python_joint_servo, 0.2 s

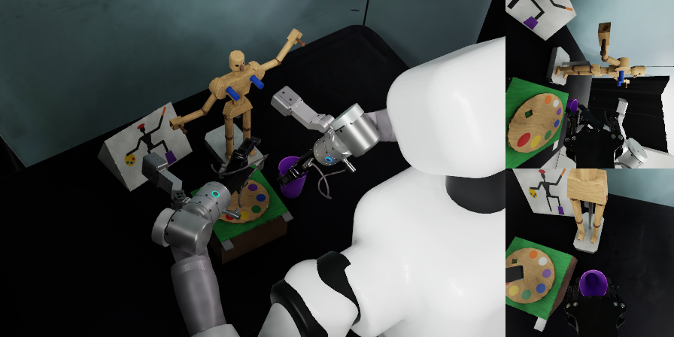R joints 54 34 -78 -104 107 31 -63, 436 -27 78, 47 17 -87, 36 -93 2, 63. L joints -1 23 6 -112 -126 43 37, 428 80 188, 56 -77 -30, 17 -25 95, 64. Camera -246 435 1118, 55 -29 -79, -46 -89 1
right.servo_j([0.944, 0.587, -1.356, -1.823, 1.869, 0.546, -1.101])
right.gripper.move(0.063)
left.servo_j([-0.020, 0.409, 0.101, -1.952, -2.198, 0.756, 0.640])
left.gripper.move(0.064)

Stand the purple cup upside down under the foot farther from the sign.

right.servo_j([0.949, 0.588, -1.356, -1.825, 1.873, 0.546, -1.103])
right.gripper.move(0.052)
left.gripper.move(0.065)
